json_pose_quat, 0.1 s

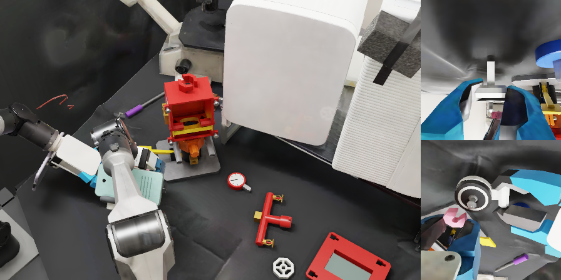R 345 45 92, 35 12 -93, -37 93 -2, 30. L 296 95 48, 29 -72 -62, 92 39 -2, 32. Camera -191 -482 1119, 53 34 -78, 54 -84 0
{"right": {"position": [0.345, 0.045, 0.092], "rotation": [0.185, -0.187, 0.964, 0.025], "gripper": 0.030}, "left": {"position": [0.296, 0.095, 0.048], "rotation": [0.356, 0.495, 0.753, -0.247], "gripper": 0.032}}

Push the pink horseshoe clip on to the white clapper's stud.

{"right": {"position": [0.345, 0.049, 0.088], "rotation": [0.182, -0.190, 0.964, 0.027], "gripper": 0.000}, "left": {"position": [0.295, 0.095, 0.048], "gripper": 0.000}}
